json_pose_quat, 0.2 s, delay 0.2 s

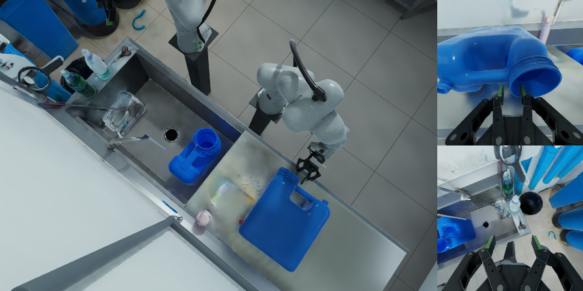R 303 -483 426, 43 -18 -88, -37 -93 1, 87. L 275 669 78, 94 -2 -35, -1 -100 1, 42. Camera 598 393 1501, -14 -11 -98, -62 78 0
{"right": {"position": [0.303, -0.483, 0.426], "rotation": [0.051, 0.953, -0.182, 0.237], "gripper": 0.087}, "left": {"position": [0.275, 0.669, 0.078], "rotation": [0.009, 0.821, -0.002, 0.571], "gripper": 0.042}}

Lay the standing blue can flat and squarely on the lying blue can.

{"right": {"gripper": 0.088}, "left": {"position": [0.263, 0.669, 0.086], "rotation": [0.006, 0.817, -0.002, 0.576]}}
